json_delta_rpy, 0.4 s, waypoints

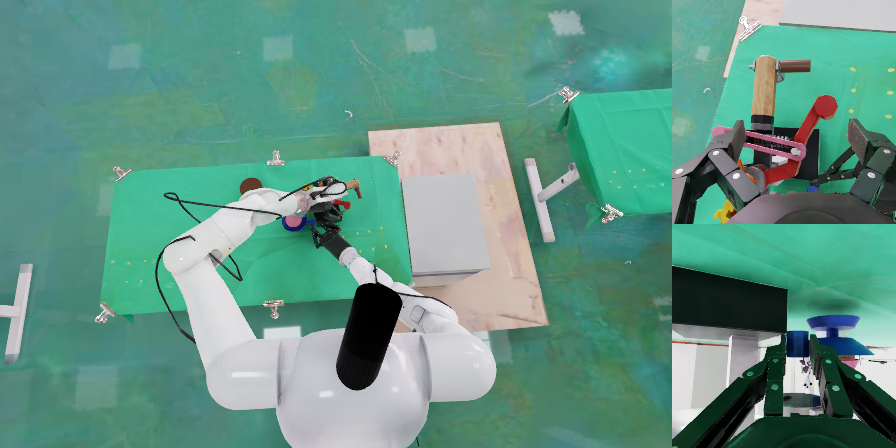R 483 95 60, 67 50 -55, -60 80 0, 23. L 523 1 238, 36 -50 -79, -93 -30 -23, 96. Camera 55 30 1415, 30 -1 -95, -3 -100 0

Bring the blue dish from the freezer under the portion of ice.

{"right": {"position": {"x": -5.7, "y": -11.5, "z": -14.8}, "rotation": {"roll": -1.2, "pitch": 1.3, "yaw": -0.8}, "grip": 0.38}}
